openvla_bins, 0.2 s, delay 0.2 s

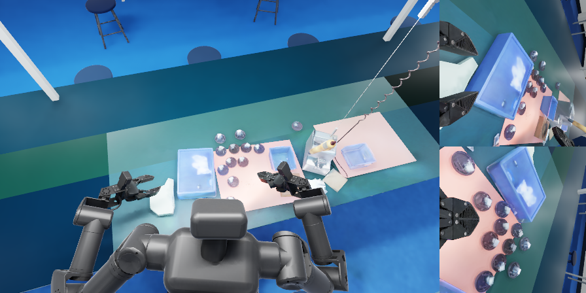R 199 136 1219, -64 -13 76, 63 -66 41, 0. L -303 174 1194, 69 -15 71, 59 68 -43, 61. Camera 1272, 2 -50 -87

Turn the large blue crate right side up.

100 122 137 128 118 100 0 137 119 141 125 131 151 142
